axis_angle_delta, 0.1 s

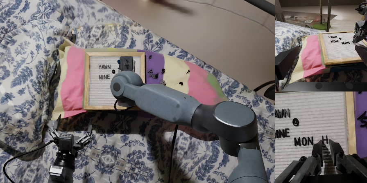R 589 41 51, 37 0 -93, 0 -100 0, 15. L 430 217 161, 97 -12 -23, -12 -99 2, 101. Camera 111 12 1365, 32 0 -95, -1 -100 0

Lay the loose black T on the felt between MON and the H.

right position: 0.1 0.0 0.1; rotation: 0.11 -0.01 -0.99 0.3; gripper: 1.7
